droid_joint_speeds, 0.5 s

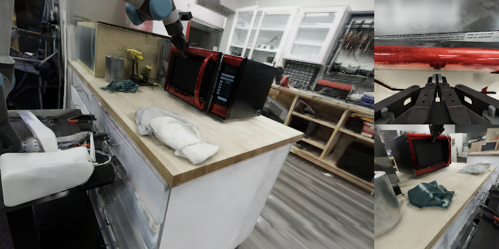R joints -184 -79 94 -145 -87 -4, 702 99 255, 64 0 -77, 1 -100 1, 1. Camera 130 -659 267, 62 69 -37, 78 -60 19

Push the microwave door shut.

[-0.01, 0.01, -0.01, -0.02, 0.01, -0.01, 1.00]
